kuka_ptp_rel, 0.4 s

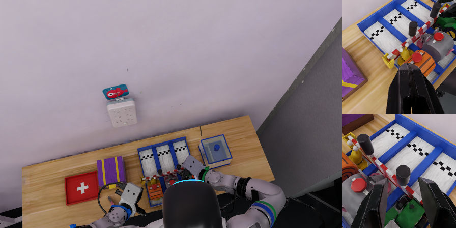R joints -43 -49 79 -1 55 3 -5, 266 -11 85, 44 68 -58, 84 -55 -1, 35. L joints 2 80 -53 -34 -51 -6 19, 183 141 134, 68 -41 -61, -52 -85 0, 0. Camera -32 31 1159, 44 -1 -90, -5 -100 -1

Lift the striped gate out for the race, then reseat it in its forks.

R: PTP_REL {A1 -0.49, A2 3.11, A3 0.00, A4 3.53, A5 -0.21, A6 -0.06, A7 0.47}
R: GRIP(36.0)
